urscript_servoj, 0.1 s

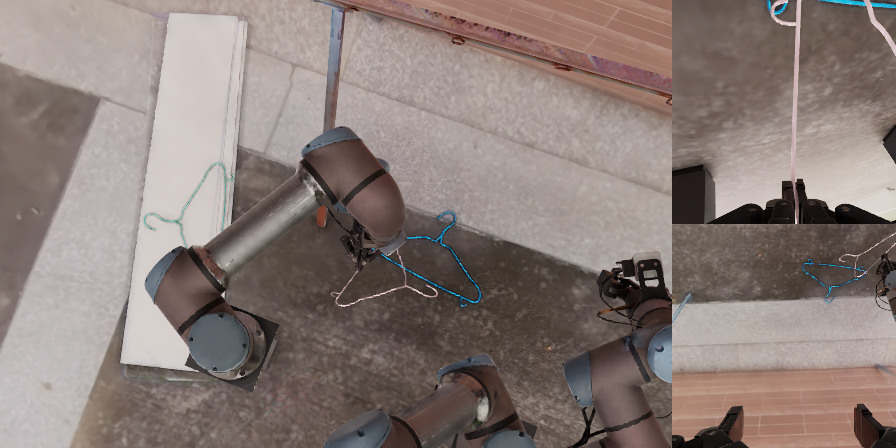R joints 45 -126 111 -94 -71 -41, 373 -365 1038, 46 1 -89, 0 100 1, 88. L joints 60 -2 88 -132 -122 169, 316 111 190, -78 -17 -61, 2 -97 24, 4. Camera 54 78 2508, 15 6 -99, 37 -93 0
servoj([0.7825, -2.1976, 1.9415, -1.6472, -1.2362, -0.7116]) # right
rq_move(0) # right
servoj([1.0461, -0.0357, 1.5312, -2.3096, -2.1333, 2.9530]) # left
rq_move(244) # left

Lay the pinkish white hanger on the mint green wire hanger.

servoj([1.1347, -0.1515, 1.8351, -2.5540, -2.0935, 2.5150]) # left
rq_move(255) # left
